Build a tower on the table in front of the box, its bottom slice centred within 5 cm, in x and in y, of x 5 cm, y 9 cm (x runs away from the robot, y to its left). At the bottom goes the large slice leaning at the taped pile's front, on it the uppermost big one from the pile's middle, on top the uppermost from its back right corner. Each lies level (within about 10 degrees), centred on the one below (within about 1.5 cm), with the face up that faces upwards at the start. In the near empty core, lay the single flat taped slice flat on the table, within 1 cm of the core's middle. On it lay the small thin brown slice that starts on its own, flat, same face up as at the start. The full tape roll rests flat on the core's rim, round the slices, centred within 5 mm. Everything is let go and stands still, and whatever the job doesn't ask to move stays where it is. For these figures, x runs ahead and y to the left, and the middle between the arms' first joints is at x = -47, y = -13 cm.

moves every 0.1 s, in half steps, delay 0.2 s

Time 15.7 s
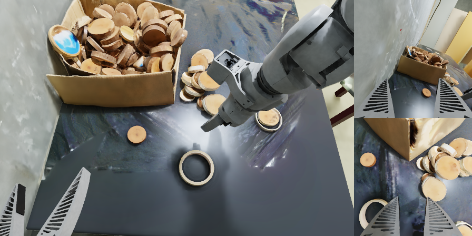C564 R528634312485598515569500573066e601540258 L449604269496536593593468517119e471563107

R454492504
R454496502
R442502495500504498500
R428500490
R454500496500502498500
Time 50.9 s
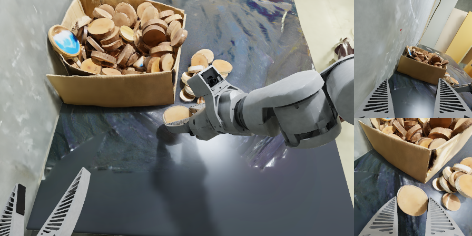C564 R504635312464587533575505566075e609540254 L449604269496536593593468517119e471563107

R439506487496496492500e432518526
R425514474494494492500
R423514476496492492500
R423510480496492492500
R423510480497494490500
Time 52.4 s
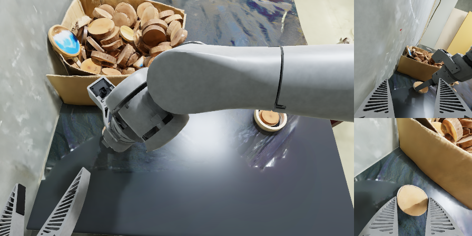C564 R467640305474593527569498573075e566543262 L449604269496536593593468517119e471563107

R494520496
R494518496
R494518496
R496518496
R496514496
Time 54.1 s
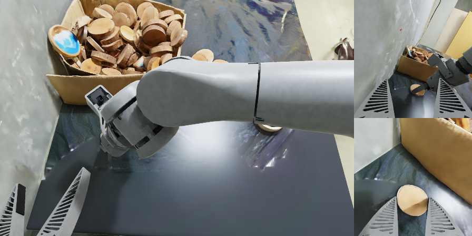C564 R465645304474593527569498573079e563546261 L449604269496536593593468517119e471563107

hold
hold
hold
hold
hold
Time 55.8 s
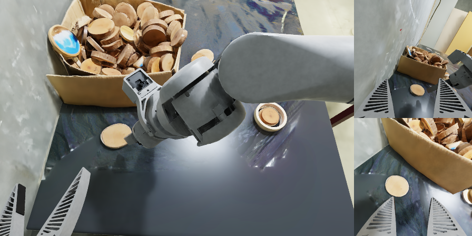C564 R486634306473592527574502568088e587540262 L449604269496536593593468517119e471563107

R567478524502512508500
R567478530502510508500
R566478534500510508500
R566478536500512508500
R562478541502512508500
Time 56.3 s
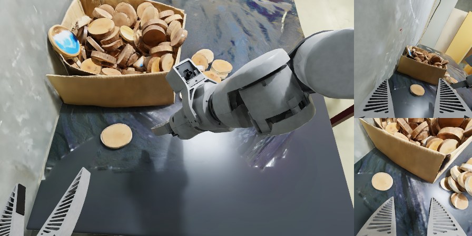C564 R503630311470591529579507560088e604539257 L449604269496536593593468517119e471563107

R560480545502510508500
R558480547502510506500
R555480555502512506500
R549480563502510506500e515508489
R547480565502510506500e508510492
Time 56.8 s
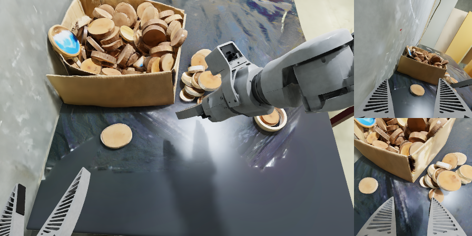C564 R518627321467589532584512553088e613538252 L449604269496536593593468517119e471563107

R545498554498510506500
R539498554500508504500
R531494552502506504500
R520492541
R514500533
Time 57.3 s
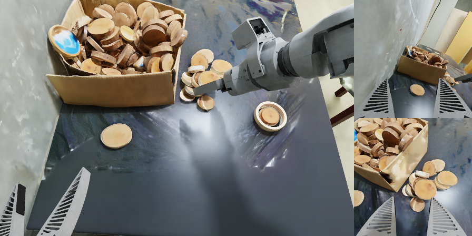C564 R528625335466588534587516546088e614539251 L449604269496536593593468517119e471563107

R507506526500502502500
R505508520
R503510514
R503508510
R504508508
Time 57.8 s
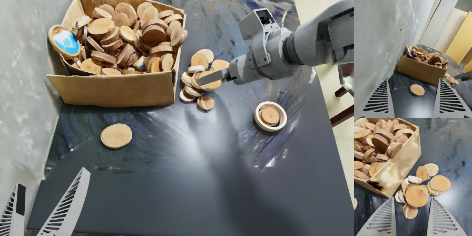C564 R531626341465587535588517545088e612539252 L449604269496536593593468517119e471563107

R504508508
R502508508
R504508508
R504508506500502500500
R502504502e498512498
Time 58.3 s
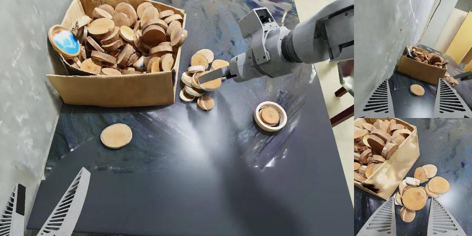C564 R531627344465587535588517545088e611540253 L449604269496536593593468517119e471563107

hold
hold
hold
hold
hold
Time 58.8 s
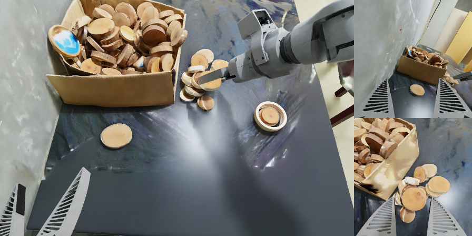C564 R531628344465587535588517544088e610541253 L449604269496536593593468517119e471563107

hold
hold
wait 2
R498506500500500500495
R498510502500500500495
R496510502500500500494
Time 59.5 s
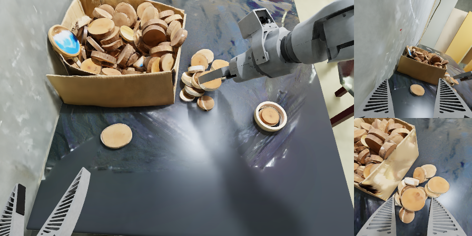C564 R532628344466587535588517544085e610541253 L449604269496536593593468517119e471563107

R494510502
R496508502
R496510502
R496512502
R496514500
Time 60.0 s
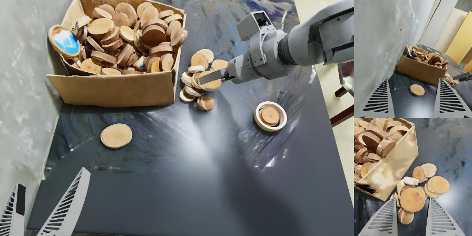C564 R531630345466587535588517544079e609542253 L449604269496536593593468517119e471563107

R496510498
R496510500
R496512500
R498512500
R498510500
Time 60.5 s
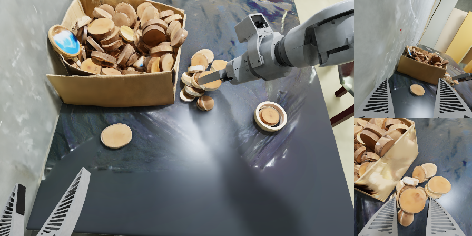C564 R531632345466587535588517544079e609543253 L449604269496536593593468517119e471563107

R496510500
R496508498
R498506498
hold
hold
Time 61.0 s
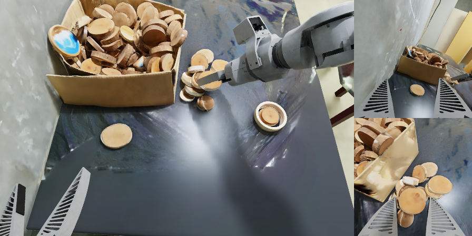C564 R531634345466587535588517544079e608544254 L449604269496536593593468517119e471563107

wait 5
R500500500500500498495
R500500500500500498495
R500498500500500500490
R502498500500500500490
R500498500500500500490
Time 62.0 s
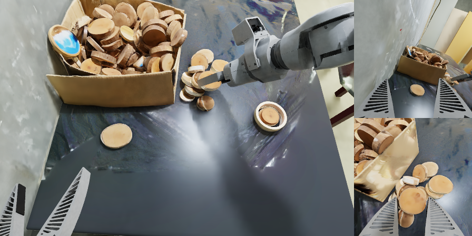C564 R530634345466587535588516544069e608544254 L449604269496536593593468517119e471563107

R500498500500500500490
R500498500500500500495
R500498500500500500495
R502484496500500500495
R504470494500500500505
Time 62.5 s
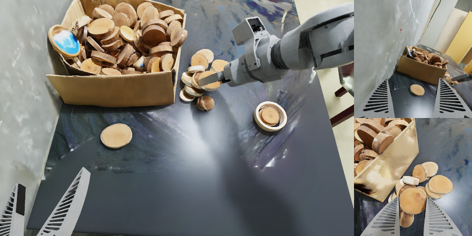C564 R530634345466587535588516544065e608543254 L449604269496536593593468517119e471563107

R506456494
R506448496
R504466498
R500484502
R498494502
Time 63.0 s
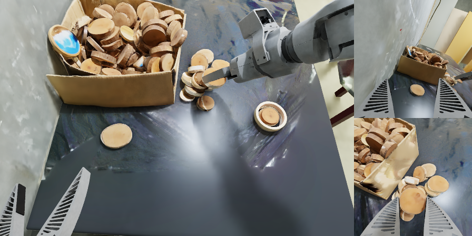C564 R532626343466587535588516544065e611540253 L449604269496536593593468517119e471563107

R498494502
R498496502
R498496502
R498496502
hold
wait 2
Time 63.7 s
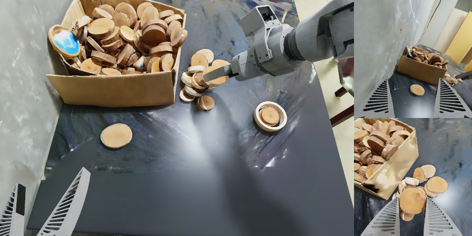C564 R532626343466587535588516544065e612540252 L449604269496536593593468517119e471563107

R485498475502498500500
R471498450502496498500
R461500438500494498500
R461502438500492498500
R465500446500494498500
R463502446500494496500
R457504446500492496500
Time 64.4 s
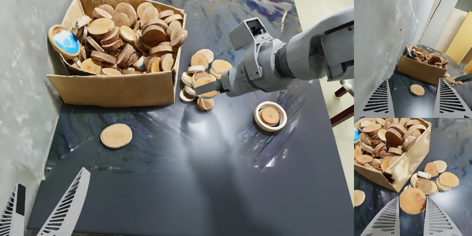C564 R524624330466588534586514549065e614541251 L449604269496536593593468517119e471563107

R453506443500490498500e492520500
R447510447500490496500e482524505
R443518445500488494500
R439514451500488496500
R434512460500490498500
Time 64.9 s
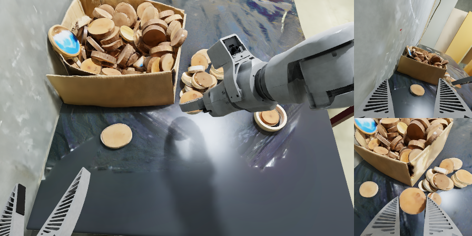C564 R512625318468588533582509556065e611543252 L449604269496536593593468517119e471563107

R432518466500490496500
R436518469500490496500
R433518474500490496500
R431522478498490494500
R431522480498490494500
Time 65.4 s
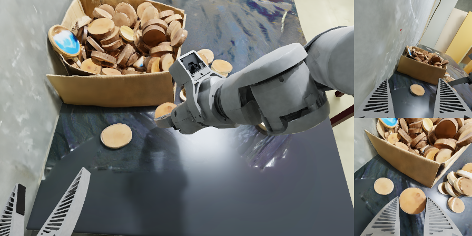C564 R496627311467589532577506563065e600545257 L449604269496536593593468517119e471563107

R431520480500490494500
R429518482502490496500
R433518482500490496500
R437524483500492496500
R441528483500494496500
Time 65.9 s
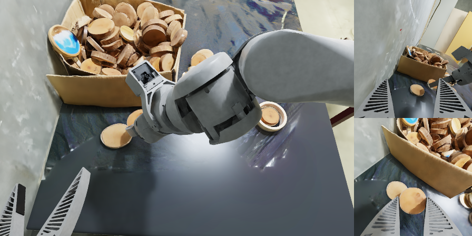C564 R479630307468590530572503569065e585546261 L449604269496536593593468517119e471563107

R447528483500494496500
R459522488e458496502
R475526489e474496501
R482520499
R490520499
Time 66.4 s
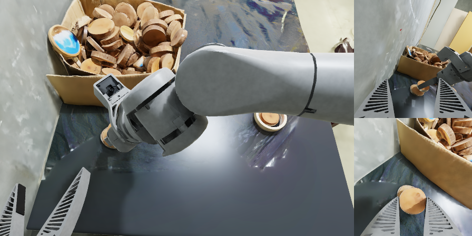C564 R468636304469591529569501572065e573547262 L449604269496536593593468517119e471563107

R494522498500498500500
R496522496
R496520498
R496518498
R496518498
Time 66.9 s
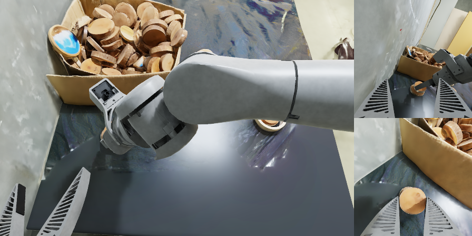C564 R466639304469590529569501573065e571548261 L449604269496536593593468517119e471563107

R496518498
R498516496
R500512496
R500508498
R500508498e498494502
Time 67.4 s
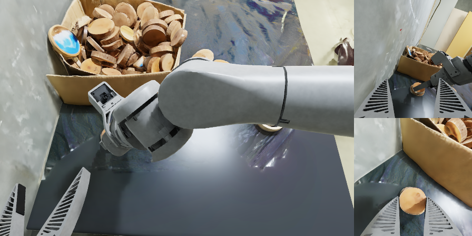C564 R465641304469591529569501573065e570549261 L449604269496536593593468517119e471563107

R502508498
hold
hold
hold
R500500500500500500514
